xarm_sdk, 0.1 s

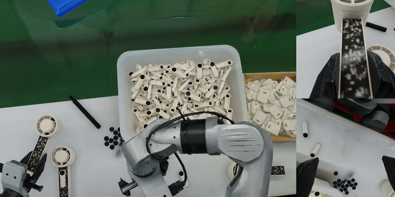R 137 -2 165, -32 0 -95, -37 92 13, 80. L 230 269 87, 82 -38 -43, -42 -91 0, 27. Camera 149 -11 867, 26 -2 -97, -10 -100 0
right.set_servo_cartesian([136.9, -2.0, 164.8, 172.1, -17.2, -155.6])
right.set_gripper_position(830)
left.set_servo_cartesian([230.3, 269.0, 86.5, 179.8, -64.4, -24.7])
left.set_gripper_position(277)

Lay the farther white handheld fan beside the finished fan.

right.set_servo_cartesian([136.9, -2.0, 164.9, 172.1, -17.2, -155.6])
right.set_gripper_position(840)
left.set_servo_cartesian([219.2, 292.4, 80.5, 178.2, -64.1, -17.2])
left.set_gripper_position(126)
